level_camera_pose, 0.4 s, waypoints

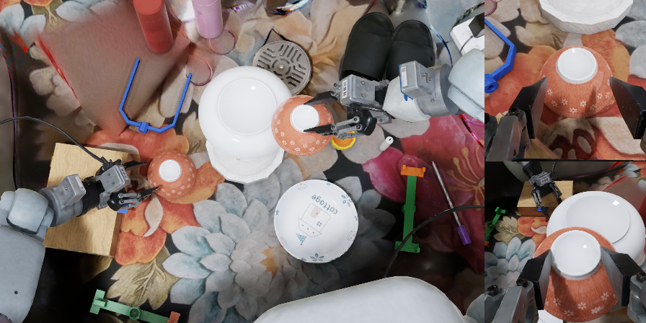R 114 1051 305, -77 64 1, 2 1 100, 46. L -197 1352 261, 68 64 37, 48 1 -88, 57. Camera 1436, 0 98 21, 100 0 0
R528763326423564501502501600046 L451838315568564537548501412057

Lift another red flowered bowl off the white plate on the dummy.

R542781311423564501502501600000 L451838315568564537547501412058
